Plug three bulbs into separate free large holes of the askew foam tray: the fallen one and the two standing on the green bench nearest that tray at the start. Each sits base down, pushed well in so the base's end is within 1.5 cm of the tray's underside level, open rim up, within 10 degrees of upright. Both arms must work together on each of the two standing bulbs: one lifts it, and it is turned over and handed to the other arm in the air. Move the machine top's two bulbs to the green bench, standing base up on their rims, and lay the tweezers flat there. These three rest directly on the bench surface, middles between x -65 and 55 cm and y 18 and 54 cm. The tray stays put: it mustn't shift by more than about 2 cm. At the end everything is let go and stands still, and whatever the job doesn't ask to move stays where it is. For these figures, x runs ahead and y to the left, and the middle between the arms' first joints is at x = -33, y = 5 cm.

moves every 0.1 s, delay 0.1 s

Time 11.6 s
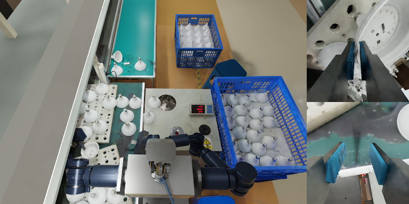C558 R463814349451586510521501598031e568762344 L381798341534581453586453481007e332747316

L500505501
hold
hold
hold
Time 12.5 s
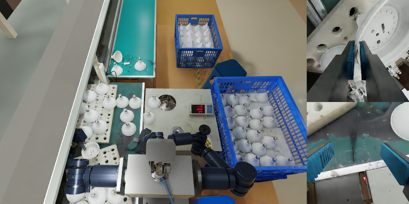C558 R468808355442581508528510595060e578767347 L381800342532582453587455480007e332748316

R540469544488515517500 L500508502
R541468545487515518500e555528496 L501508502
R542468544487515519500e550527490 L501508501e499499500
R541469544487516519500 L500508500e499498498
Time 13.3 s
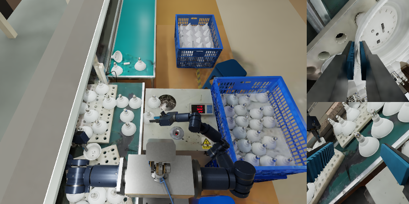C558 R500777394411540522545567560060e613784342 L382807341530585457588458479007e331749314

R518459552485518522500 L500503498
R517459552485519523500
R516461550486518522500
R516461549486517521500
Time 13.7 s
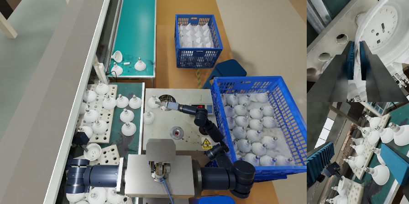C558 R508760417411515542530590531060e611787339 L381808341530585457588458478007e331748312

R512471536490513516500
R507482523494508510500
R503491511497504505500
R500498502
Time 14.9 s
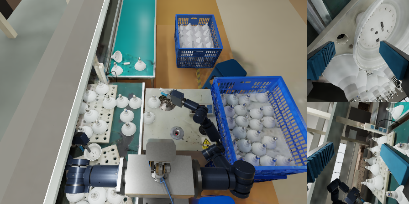C558 R512751429416505554517597517060e606788339 L381808341529586458589459478062e331748312

hold
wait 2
L498494503
L496488506
L503483514500500502500
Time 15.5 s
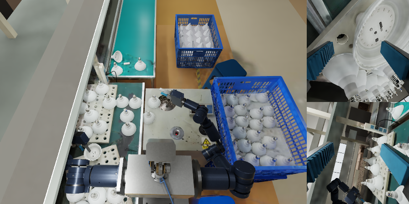C558 R512751429416505554517597517060e606788339 L381806342529586458589459478062e332749316

L511479520500500504500
L532486527501501507500
L551495531501501510500
L559498535503502509500
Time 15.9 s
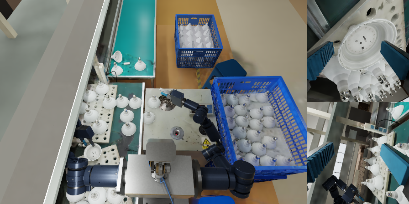C558 R512751429416505554517597517060e606788339 L394801352520588457593469479062e341751332

L559499536505503509500
L557498539513506505500e543498546
L553496543521509500500e536494533
L551496546525511498500
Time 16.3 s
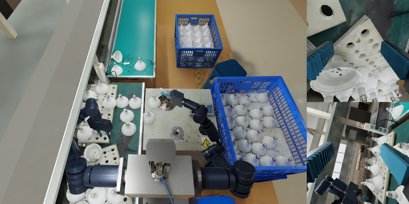C558 R512751429416505554517597517060e606788339 L419800369510596474593481468062e360754352

L552496547527512498500
L550496546527511498500
L548496545526511498500
L536497533519508498500e529518507
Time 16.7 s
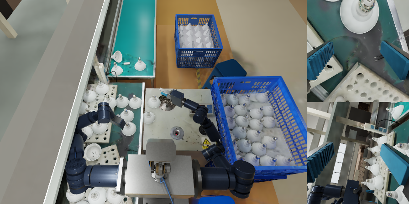C558 R512751429416505554517597517060e606788339 L441798388513598512585495447063e373756360

L523498520512505498500e523521502
L511500509505502499500
L503500502
hold
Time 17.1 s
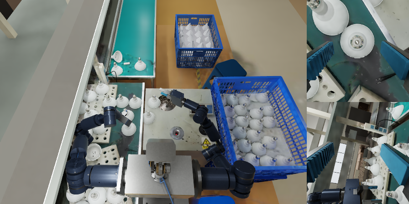C558 R512751429416505554517597517060e606788339 L447797394516596522582499443063e380761361

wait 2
L500511500
L501522501
L501528502e506527489
L501531502e508531486
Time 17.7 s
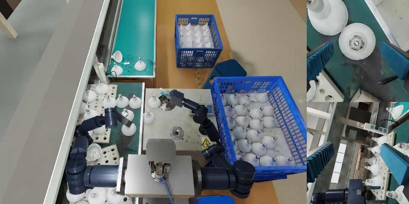C558 R512751429416505554517597517060e606788339 L448805394516596522582500443063e380765359

L501524501
L501515501
L501507500
Le506507498
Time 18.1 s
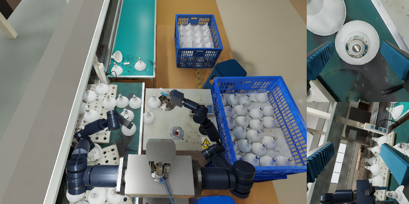C558 R512751429416505554517597517060e606788339 L448812395516596522582499443063e382773355

Le506506498
hold
hold
hold
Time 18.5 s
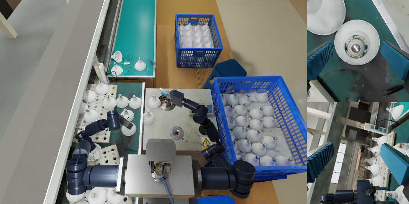C558 R512751429416505554517597517060e606788339 L448813394516596522582500443063e383774355

L500500501500500500460
L500500500500500500460
L500500500500500500460
L500500500500500500473
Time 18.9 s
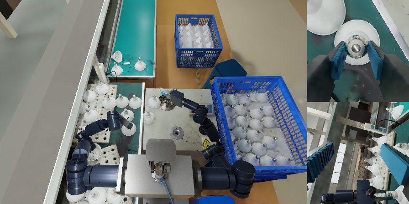C558 R512751429416505554517597517060e606788339 L448813395516596522582500443025e383774355

L500500500500500500476
L500500500500500500476
L500500500500500500476
L500492500
L500485500
L503472503502504501490
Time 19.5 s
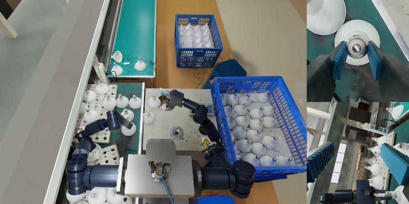C558 R512751429416505554517597517060e606788339 L448810394515596522582500443025e384772356

L506462505504508501490e514485513
L516457515512522502490e514482514
L526455523518535504490
L531455526522540506490
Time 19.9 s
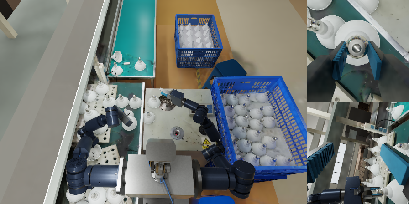C558 R512751429416505554517597517060e606788339 L455791400521592532559514420025e387764361

L532455528525542507490
L530459526527541511490e505485507
L527463524530538514490e508493504
L526465522531537515490
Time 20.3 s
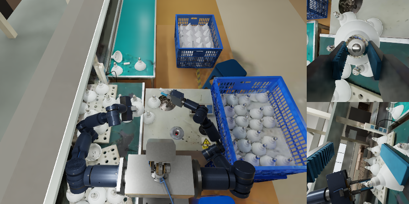C558 R512751429416505554517597517060e606788339 L469774411534579551495555417025e388755365

L525467521532536516490
L524468521532535517490e496501499
L524470521533534518490e498507498
L524478520534528520490
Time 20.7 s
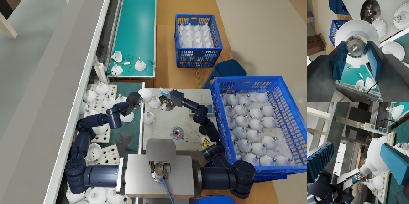C558 R512751429416505554517597517060e606788339 L480759419549559564443577472025e386754365

L522485519536524523490
L522490519539522525490e499514496
L521493519540520525490e503528492
L521496517538519524490
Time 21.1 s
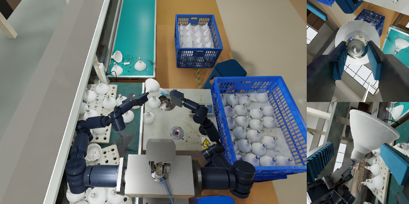C558 R512751429416505554517597517060e606788339 L490754428556536575420546538025e384758364

L520496516537518523490
L515497511527513516490e499518492
L510498507516508510490
L504499504508504505490
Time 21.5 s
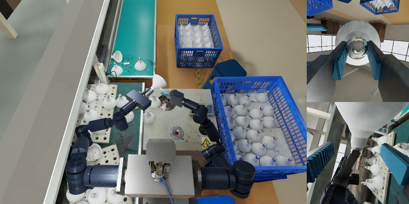C558 R512751429416505554517597517060e606788339 L497753433565519574424504565025e384765361

Le502505498
Le503505499
hold
hold
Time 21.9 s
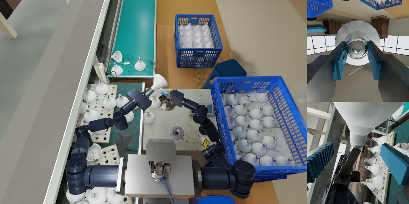C558 R512751429416505554517597517060e606787339 L497753433565518574425501566025e384765360

hold
R494500505497499502500
R488501509495499504500
R481501513493500506500
R476501516492500507500
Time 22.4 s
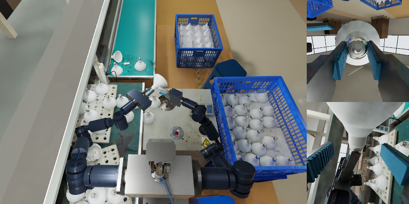C558 R507752433415504553511599510060e602786341 L497753433565518574425501566025e384765360

R478500512495499504500
R482499509
R488499507
R491500505
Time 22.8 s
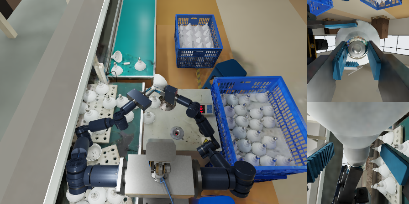C558 R500752438415503552507600505060e597782343 L497753433565518574425501566025e384765360

R495500502
hold
hold
hold
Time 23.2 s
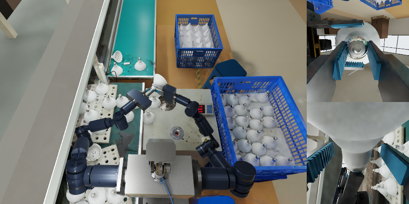C558 R499752438415503552507600505060e596781344 L497753433565518574425501566025e384765360

R500500500500500500460
R499500500501501500460
R499500500501501500460
R500500500500500500468
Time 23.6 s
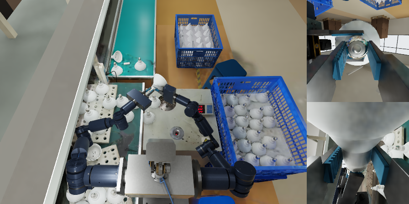C558 R498752438415503553507600506033e595781344 L497753433565517574425501566025e384765360

R500499500500500500468
R500500500500500501468
L500500500500500500538
L500500500500500500538
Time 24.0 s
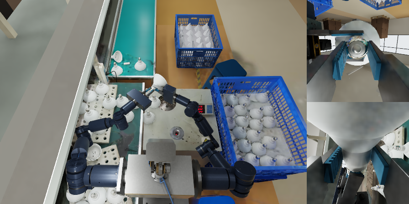C558 R498752438415502553506600506033e595781344 L497753433565517574425501566036e384765360

L501500500500500500527
L500500500500500500505
hold
hold
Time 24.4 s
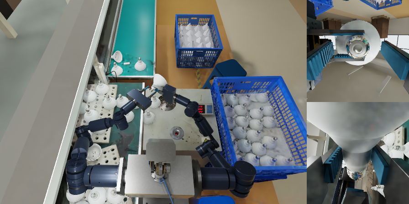C558 R498752438415502553506600506032e596782344 L497752433565517574425501566063e384766360

hold
R505499503 L498498498
R510499505 L496496495
R522503499 L493495493498499499500e503512495
R533507494 L489493491496498498500e505515494
R529516478504498498490 L488499497488494494500
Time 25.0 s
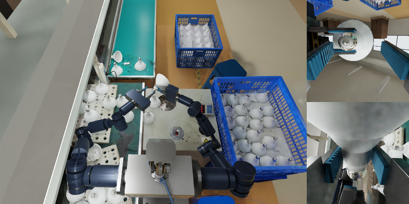C558 R507752437415502552506600506033e601785341 L494750430564519574424504565063e385768359

R521522462508497497490 L487504504482491490500
R505527451511495497490 L488509511476487487500e528509503
R492530445514493496490 L488514517470484484500e537507505
R488530444514492496490e505525462 L490517517468484482500
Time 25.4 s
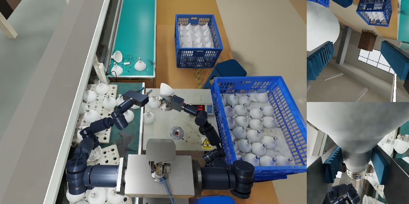C558 R509763417411498545510596525033e608796328 L488755435555536576418540540063e393769360

R487530444515492496490e507521463 L489515518468484483500
R487529443515493497490 L488515512470483483500
R488530443514493496490 L486516507472481483500
R488530444514492496490e592455537 L481519498473477484500
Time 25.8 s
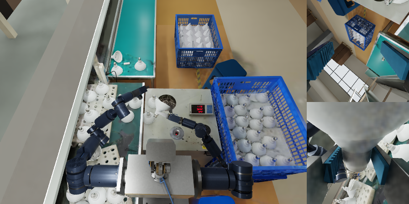C558 R502775391406494533512587549033e617798320 L482762441547558567428569491063e405767362

R490532445515492496490e588426564 L477520490475473484500
R496542444516493494490e553435551 L475522485476472485500
R498545439518492494490e522477513 L474523482476471486500e511502498
R490531444518492495490 L474522481476471486500e509501498
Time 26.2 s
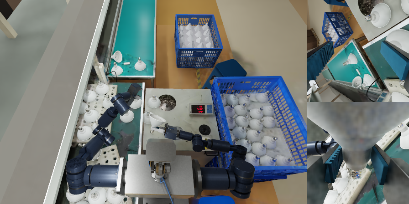C558 R497789368402496521512571569032e637785330 L471771436534574559462568437063e412768361

R482525444516492496490 L473522482476471486500
R474520446516492496490 L474523484478470486500
R467515448517492496490 L476523485481468486500
R462511449517492496490 L476523486483466487500
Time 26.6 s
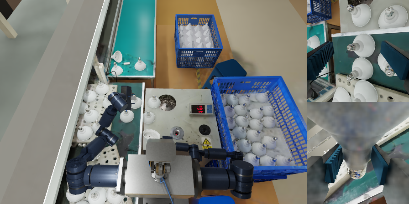C558 R485798344400499508506550586032e630793323 L459781429526585546513544411063e417771359

R460509450517492495490 L476523488485465488500
R459509449517491495490 L475523489486464488500e504510493
R459509450518491496490 L475524489486463489500e502508494
R459509451518492496490 L477522490487467490500
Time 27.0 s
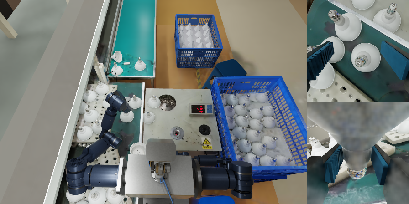C558 R467802324400507496498525597032e614801317 L448791425518591538567517428063e421775356

R459509451517492496490 L480519491488470490500
R459508458514493497490 L486513494491479493500
R458508464511494497490 L492508496495488496500
R462508474507496498490 L497504498498494499500
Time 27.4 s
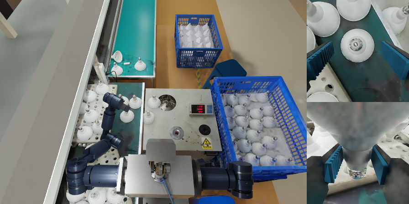C558 R449807306402516487488505599032e596802315 L441797422517594531588500453063e422777354

R466508482504498500490 Le492501501
R478510489 Le490501502
R489510494
R496509498e496497503
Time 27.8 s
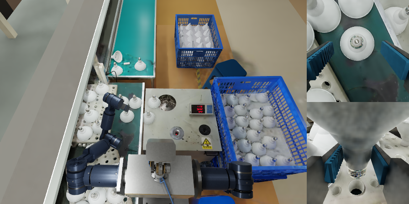C558 R439812301402517486486501599032e585801312 L441798422516594530589499454063e421777354

R499505499e498497506
R499503500503499500490
hold
hold
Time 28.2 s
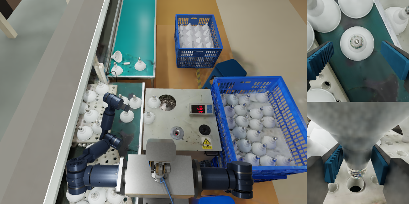C558 R438813301402517486486501599032e584800313 L441798422516594530589500454063e421777354

hold
hold
R502500499501500500504 L500506501
R504501498 L501512502
R503505499 L501520504
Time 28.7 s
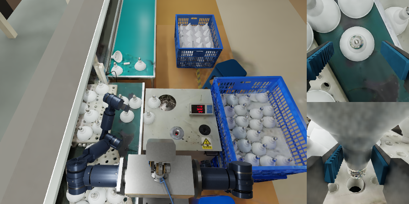C558 R439813300402517486486500599032e584801313 L442800422516594530589499454063e420778353

R502508499 L502526505
R500509499 L502524504500500499500
R499510500 L501519503
R499510500 L501513502
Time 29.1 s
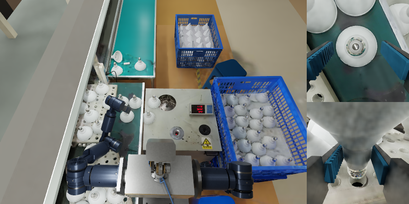C558 R439817300402517486486500599032e585801311 L443810424517594530589499454063e419782350

R499509500 L501509501
R500510499 L500504500e495502500
R500512499 Le495500501
R500510500
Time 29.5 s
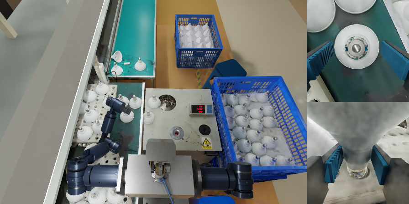C558 R439822300402517486486500599032e585802309 L442812424517594530589499454063e418784349

R500508500
R500504500
hold
hold
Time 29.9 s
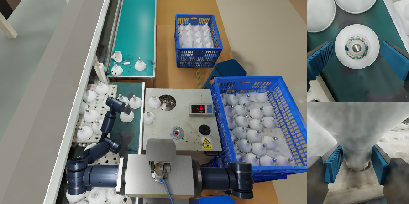C558 R439824300402517486486500599032e584802308 L442812424517594530589499454063e418784349

hold
R500500500500500499529 L500500501500500500460
R500500500500500499529 L500500500500500500460
R500500500500500500512 L500500500500500500460
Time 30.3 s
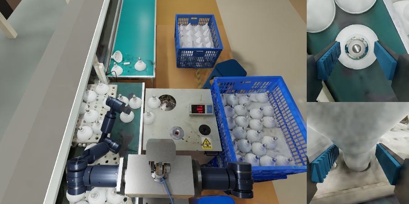C558 R439824300403518486486500599061e584802308 L442812424517594530589499454027e418784349

L500500500500500500473
L500500500500500500475
L500500500500500500475
L500500500500500500475
R507499501 L500495500
R513498503 L500491500
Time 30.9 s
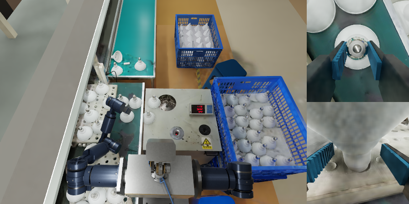C558 R440822299402517486486500599060e587803309 L442812424517594530589499454026e418783350

R525496505 L501481501
R536495507 L501473501501502500490
R539492515498502500500 L508467502505510502490
R538489521495503501500 L514465503509517504490
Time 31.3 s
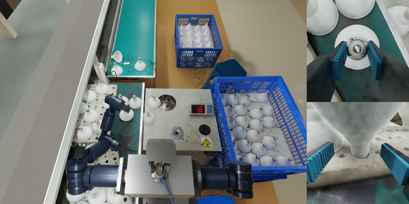C558 R453820302402516486487502599060e599803313 L444801425518593532586501449026e418779353

R536483534491505502500 L522465505514525507490
R533477546487507503500 L527465506517532508490
R532474551485508504500 L529465506518535509490e480490510
R532474552485509504500 L529466506519535510490e477488510
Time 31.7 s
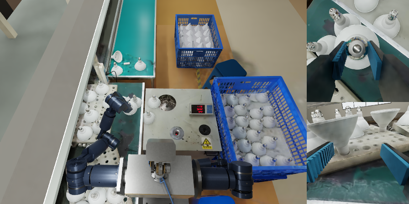C558 R468810320401509494496520598060e615801317 L455786427526586544552526419026e415775357

R532474552485509504500 L526469505521533513490
R532473552485508504500 L524471505522531514490
R533473552485508504500 L522473505523529515490
R533473552485508504500 L521474505524528516490
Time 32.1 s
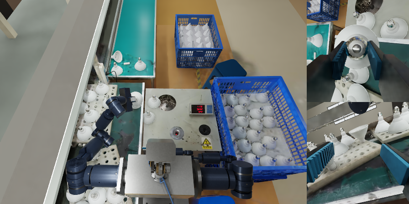C558 R483798342400502505506542590060e628796321 L467773428535574557501560420026e407771360

R530473553484509504500 L521475505524528516490
R527472554484509504500e518488506 L521475505524527516490
R522471555484509505500 L520477504525526517490
R517470557484509505500 L520478504525526517490e475487503
